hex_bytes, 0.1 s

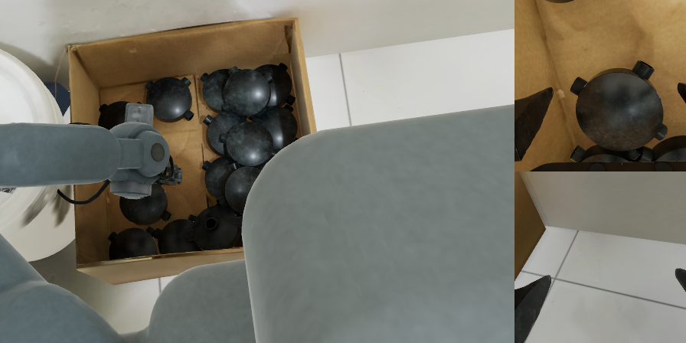R 365 1008 329, -32 57 76, 92 -1 40, 101. L -217 1172 279, -14 98 11, 99 14 -2, 100. Camera 1245, 0 97 24, 100 0 0

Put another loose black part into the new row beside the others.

8008008008008008000007937F47F380581D70E001
